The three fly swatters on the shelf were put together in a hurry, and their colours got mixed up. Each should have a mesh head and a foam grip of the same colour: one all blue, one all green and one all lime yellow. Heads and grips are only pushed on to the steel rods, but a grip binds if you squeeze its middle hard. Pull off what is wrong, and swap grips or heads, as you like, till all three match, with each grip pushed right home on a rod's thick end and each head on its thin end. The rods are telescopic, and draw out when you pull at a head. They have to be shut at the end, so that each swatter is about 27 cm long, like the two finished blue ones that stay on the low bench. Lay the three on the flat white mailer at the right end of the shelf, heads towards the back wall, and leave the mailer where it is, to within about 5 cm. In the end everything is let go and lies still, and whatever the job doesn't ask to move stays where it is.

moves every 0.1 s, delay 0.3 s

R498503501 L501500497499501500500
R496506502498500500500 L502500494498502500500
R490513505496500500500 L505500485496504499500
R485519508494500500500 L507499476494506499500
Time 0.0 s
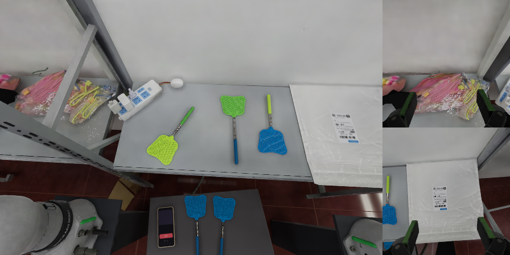C565 R654571311503589546600501492091e629526163 L349568333506553584600498494091e391537171

R477528513491500501460 L509496465492508499460
R472534516489500501460 L511493457491510499460
R475529516491500501460 L510492463492509500460
R474531519490500501460 L512492461492509500460
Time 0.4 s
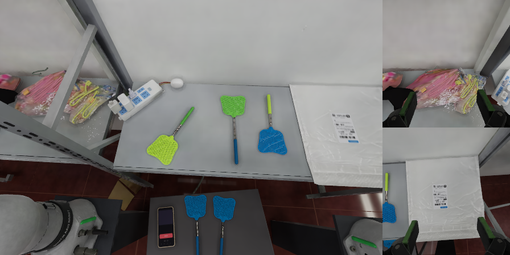C565 R653575311503590543600500493090e629525165 L351570330510557581600496491089e393539170

R473532520490501502460 L514494460491510500460
R470534522489501502468 L515495456489512500470
R477524520492501501477 L510495466492509500481
R476524521491501501487 L509495464492509500491
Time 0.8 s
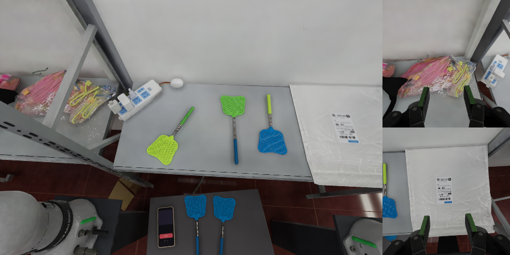C565 R646585313503594533600499493054e631518172 L353569319518564575598493483052e398545167

R474526521491501502500 L510496461490510500500
R470530523490501502500 L512497455489511500500
R475525521492501502500 L508496463491509501500
R472527521491501501500 L508495462491509501500e510502500
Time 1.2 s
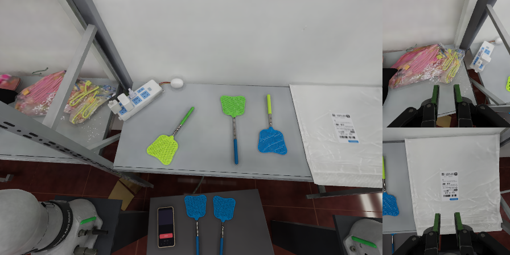C565 R640594316502597524600499494026e632510183 L357569309526570567596489475027e401549165

R469528521491501501500 L510496459490510501500e510500501
R465530521491501502500 L513496454488512501500
R471523519493501502500 L510495464491509501500
R469524518494501502500 L512492464491510501500
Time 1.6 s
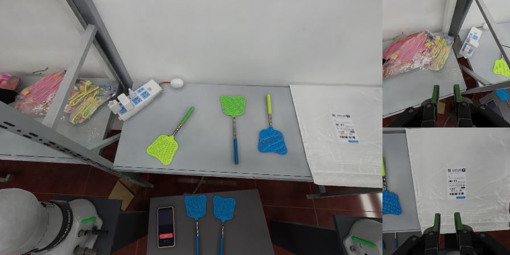C565 R634602319502599516600499494026e632505193 L360569300532575558594485468027e402551164

R465524517494501501500 L515491462491511501500
R459526516494501501500 L518489457490513501500e507497502
R454527515495501501500 L520486455490514502500e508497502
R451527515496502502500 L522484455490514503500
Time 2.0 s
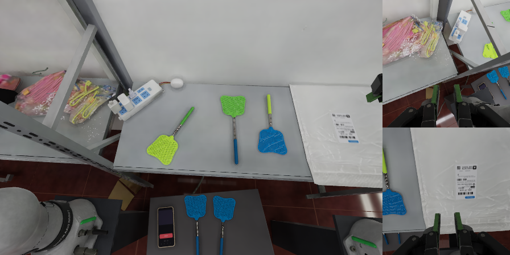C565 R626611322501600507600499495026e632500207 L364568288537581545590481460027e404551165

R450526514497502502500 L525482455490514503500
R463518512498502502500 L519485467493511502500
R462517510 L521483469494511502500
R460516509 L523482468494512502500e506498502
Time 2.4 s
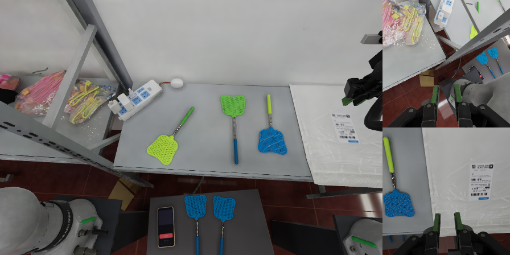C565 R616617324502600502600498495026e631499217 L368567277540586533585478453027e405550165

R453517507 L527479463493514503500e506498501
R460513506 L522482471495512503500
R458514506 L522481470495512503500
R457515507 L524480469494513503500
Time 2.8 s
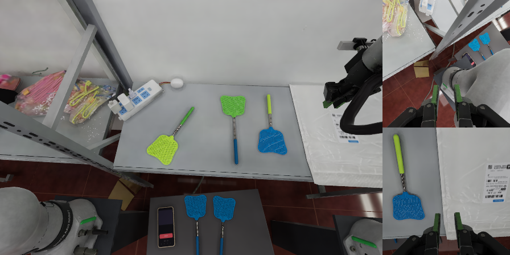C565 R604624325501600500600499495026e629498226 L374563266540590520580476445027e407550165

R452517507 L527478465493514504500
R461514506 L522481472495511503500e502499501
R460516507 L520482474496511503500e502499501
R459516508 L520483475496511502500
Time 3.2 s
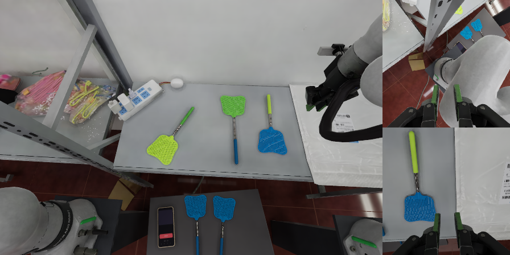C565 R593628325501600500600499495026e628499231 L380559258538592509575475438027e408550166

R454518508 L521483472495512503500
R461515507 L517486478496509502500
R460516506 L515487481497509502500
R458517507 L514488482497508501500
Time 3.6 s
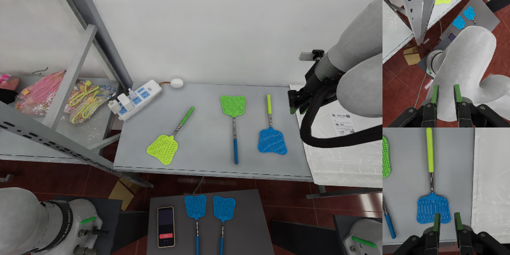C565 R582633325500600500600500494026e626500238 L385555250535594501569474433027e409549166

R453518507 L515488481497509501500e498499500
R460515507 L512489484498507501500e500499500
R458516507 L510491487498506501500
R457517507 L509492489499505501500
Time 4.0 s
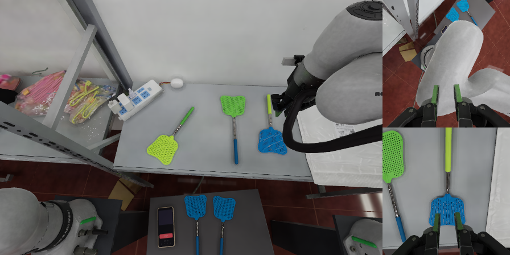C565 R572637325501600500600499494026e623502245 L389552245533594495566473430027e410549166

R452519507 L509493490499505500500
R462515506 L508493492499504500500
R462515506 L506494493499504500500
R466514507 L505495494499503500500
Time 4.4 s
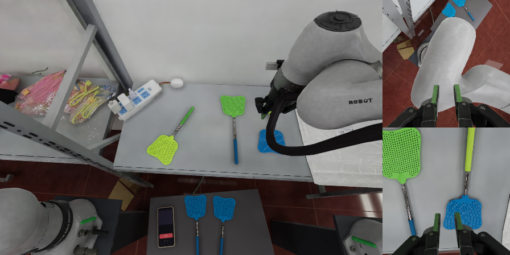C565 R563641325501600500600499494026e620504252 L391551243531595492564473428027e410549166

R467513507501500500500 L505495495500503499500e503498501
R471511507 L505496495e504498502
R474510506 L504496495
R478508507 L504496495
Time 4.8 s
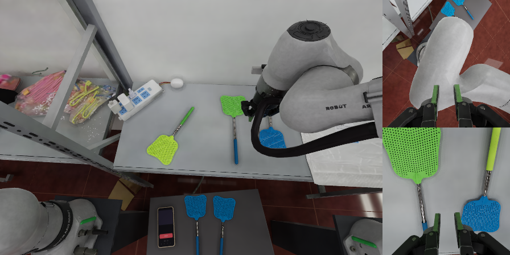C565 R551646325501600499600499494026e616508259 L391550242530595491563473427027e410549166

R482507507 L505496495
R484505507 L505496495
R486505507 L505496495
R489504507 L504496495
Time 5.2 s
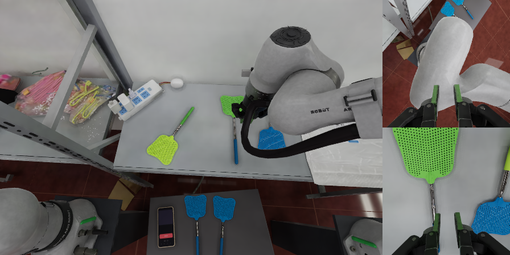C565 R545648325500600499600500495026e613511263 L391550242530595491562473426027e410549166

R490504506 L504496495
R490504506 L504496496e511496504
R491503506 L504496497e511496504
R492502505 L504497497
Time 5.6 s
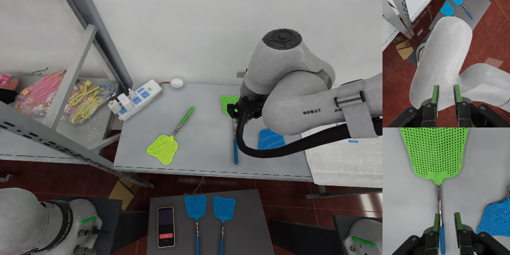C565 R542650325500600499600500495026e612512265 L392550242531595491562473426027e411549166

R495501505 L504497498
R496500505 L503497498
R497500506 L503497498
R498500506 L503497498
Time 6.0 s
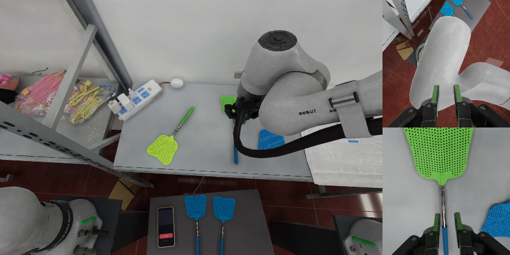C565 R540651325500600499600500495026e611513266 L392550241531595491561473426027e412549167

R498500505 L503497498
R498500505 L503497498
R498500505 L502497499
R498500505 L501497500
R498500505 L500498500
R497500504
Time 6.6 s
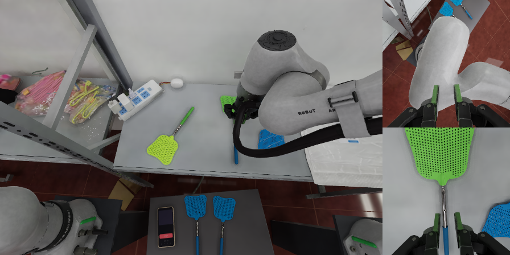C565 R540651326500600499600500495026e611513266 L392550241531595491561473425027e413549167

R497500504
R498500502
hold
hold
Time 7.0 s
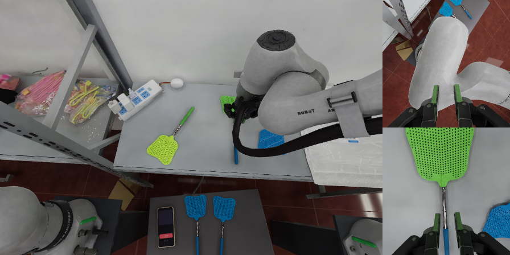C565 R539651326500600500600500495026e611513266 L392549241531595491561473425027e413548167

hold
hold
hold
hold
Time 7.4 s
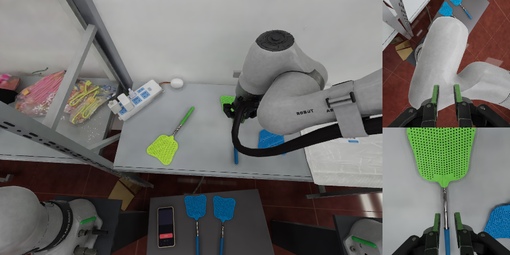C565 R539651326500600500600500495026e610514266 L392549241531595491561473425027e413548167

hold
hold
hold
R500504494
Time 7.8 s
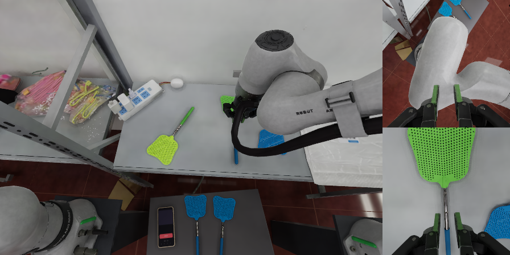C565 R539651327500600501600500494026e610514266 L392549241531595490561472425027e413548167

R499507488
R498515481
R499519477
R500521477
R499518482
R499516488
R500514493501500503500
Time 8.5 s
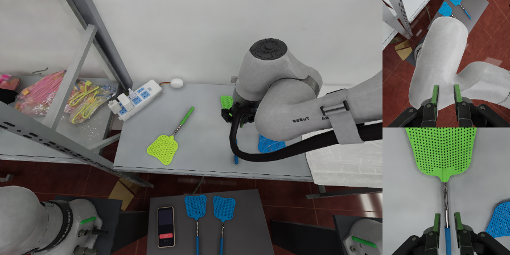C565 R538654322502600499600498494026e609515267 L392549241531595490561472425027e413548167

R500512495501500503500
R500512496501500503500
R499511496501500503500
R499510496501500503500
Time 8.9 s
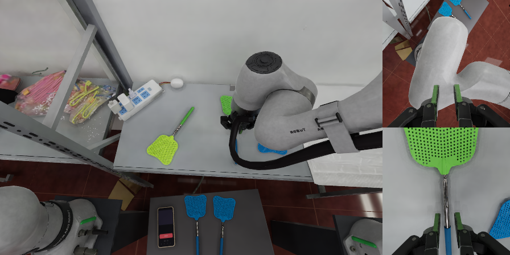C565 R538659319503600499600497495026e607516268 L392549241531595490561472425027e413548167

R498509496501500503500
R498508497502500503500
R498505498502500503500
R499503498502500503500
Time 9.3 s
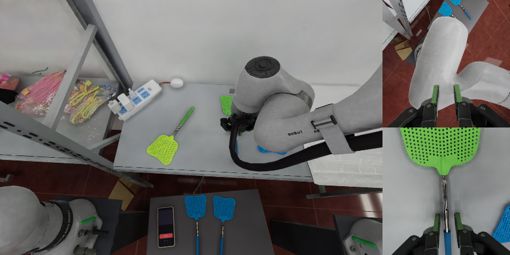C565 R538662318503600498600497495026e606517269 L392549241531595490561472425027e413548167

R499502498501500503500
R499501499501500503500
R499501499501500503500
R499501498501500503500
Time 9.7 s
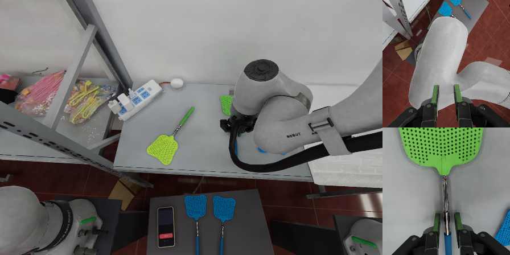C565 R538663318503600499600497495026e605518270 L392549241531595490561472425027e413548167

R499501498501500503500
R499501498501500503500
R499501498501500503500
R499500498501500503500
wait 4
R502499499
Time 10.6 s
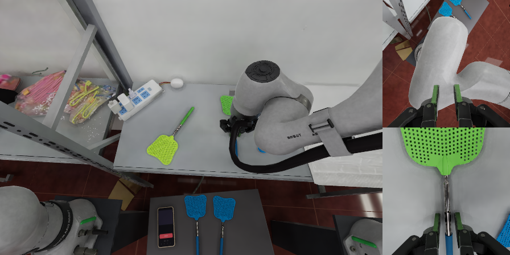C565 R537664318502600499600498495026e605518270 L392549241531595490561472425027e413548167

R502499499
R502499499
R502499499
R502499499500500500473 L504500501500501501500
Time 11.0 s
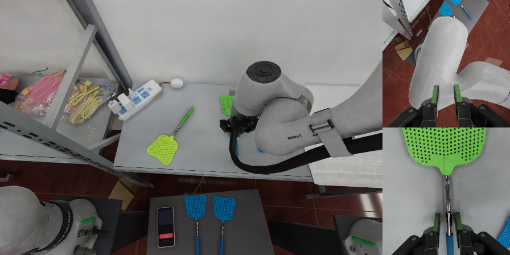C565 R537664318501600500600499495026e605518270 L392549241531595490561473425027e413548167

R502499499500500500473 L508500501500501502500
R502499498500500500476 L517499502500503505500
R502500498500500500486 L525498502501505507500
R501496499500500500492 L535498502502507510500
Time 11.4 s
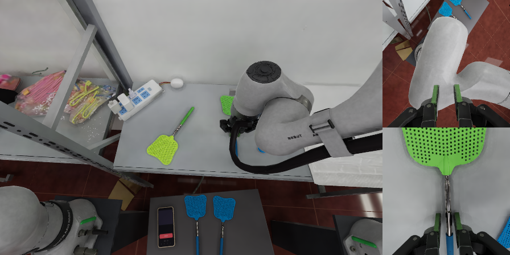C565 R537664318501600500600499495019e605518270 L393549241531595490560473425027e414548167

R501493499500500500492 L541498502502508512500
R501492499500500500492 L534499501502507510500
R501486500 L535498501503507511500
R501480500 L537496501503507511500
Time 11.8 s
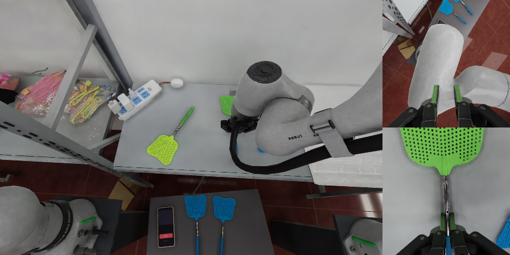C565 R537664318501600500600499495009e606518269 L399548242525596490558476422027e415549167

R502474501 L542494502503509512500
R502476499 L531494501502507509500
R504477505 L532495501502508510500
R506478511 L534496502502509509500
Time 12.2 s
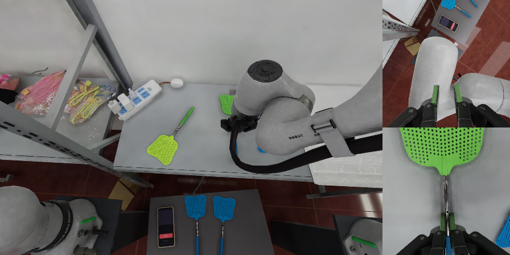C565 R537662319500600501600500494009e606517269 L413548243512599491554486417027e420552167

R506479516 L539497502503510510500
R505483526498499499492 L541504504503513510500e489499496
R503488533 L541510506503515510500e484500495
R501492530 L532510507503513507500
